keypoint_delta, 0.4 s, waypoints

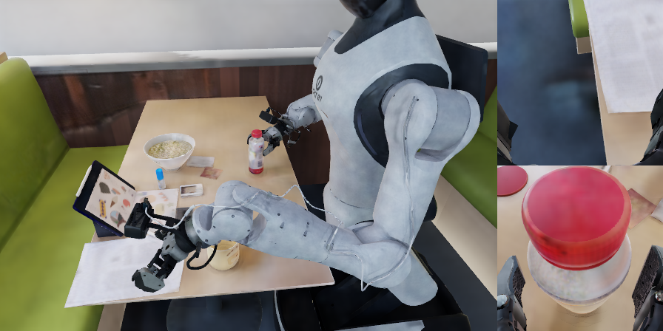R 27 655 1070, -77 37 -53, -57 0 82, 98. L -221 569 458, -79 61 2, 2 -1 100, 120. Camera 767, 0 57 82, 100 0 0

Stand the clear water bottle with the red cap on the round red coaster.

R499501500467499547533499452
